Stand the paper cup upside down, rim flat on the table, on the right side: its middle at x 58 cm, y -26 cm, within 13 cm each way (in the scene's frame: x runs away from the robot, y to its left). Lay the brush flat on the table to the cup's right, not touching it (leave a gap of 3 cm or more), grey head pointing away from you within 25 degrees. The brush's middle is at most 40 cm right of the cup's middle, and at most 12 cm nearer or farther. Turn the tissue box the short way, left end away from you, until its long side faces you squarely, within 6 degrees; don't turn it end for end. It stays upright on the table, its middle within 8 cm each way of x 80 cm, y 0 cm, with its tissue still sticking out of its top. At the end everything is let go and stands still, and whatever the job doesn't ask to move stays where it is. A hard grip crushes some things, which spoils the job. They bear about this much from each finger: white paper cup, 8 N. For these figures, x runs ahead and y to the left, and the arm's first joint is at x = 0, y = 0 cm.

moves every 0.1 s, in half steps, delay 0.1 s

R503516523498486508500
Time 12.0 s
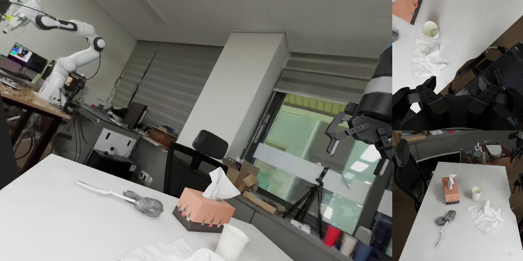C496 R583473358500600503594501465085

R505530543495472516500
R509560575492446533500
R510586599489424545500
R513610615493406559500
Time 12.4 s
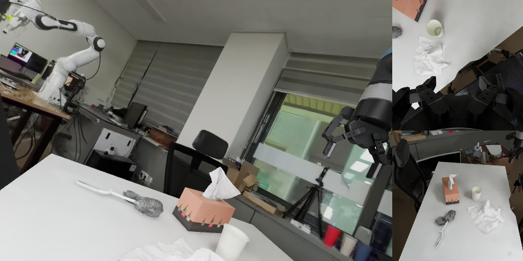C496 R583476363493600501597507475085

R515626623497394568500
R515634623506388576500
R513638622513388580500
R511640618522390583500
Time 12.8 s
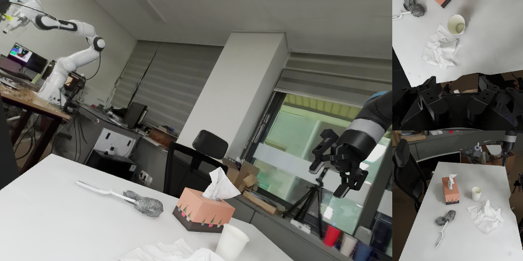C496 R585491377469595490593532517085

R508642615529392587500
R507644609539398591500
R505646605544402594500
R502648602551410598500
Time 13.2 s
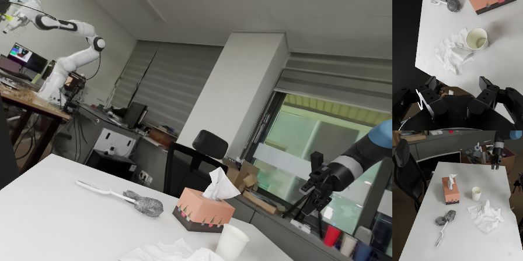C496 R586507391445581479559556558085

R500652598556416601500
R495656595563426605500
R491660593566432607500
R485668587573442609500
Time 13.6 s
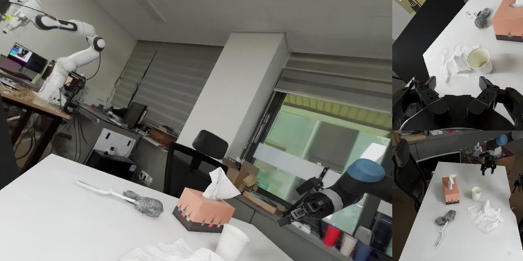C496 R586525403425559470509554584085

R479674583577450613500
R465680570569464607500
R453684558561474601500
R445666537543484577500
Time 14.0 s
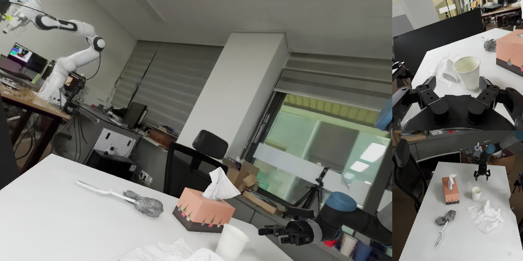C496 R584544413412532465471524593085

R442642519528492551500
R455598506513496529500
R468560499505498515500
R480534498500500507500
